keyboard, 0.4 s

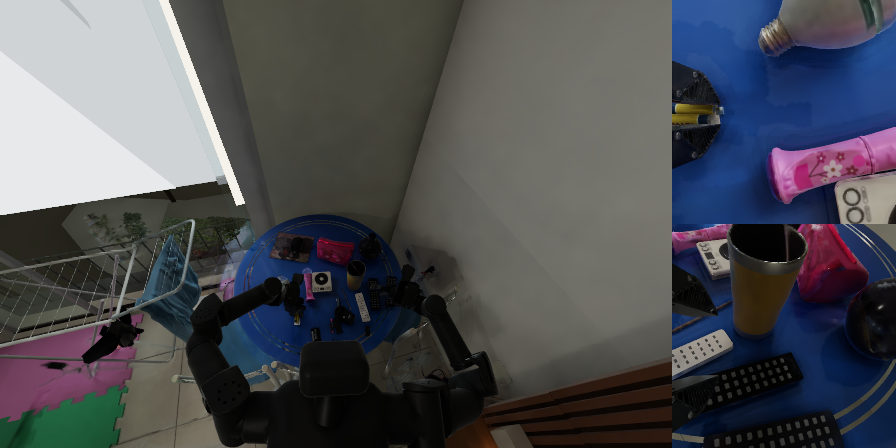R 220 1135 553, -36 81 47, 83 51 -23, 55. L -158 1244 484, 1 100 6, 100 0 -9, 20. Camera 1260, 2 76 65, 100 -2 0

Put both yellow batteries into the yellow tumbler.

R> a89 r40 s56 i11 e6 j26 x4 L> a1 r13 w1 q1 x20
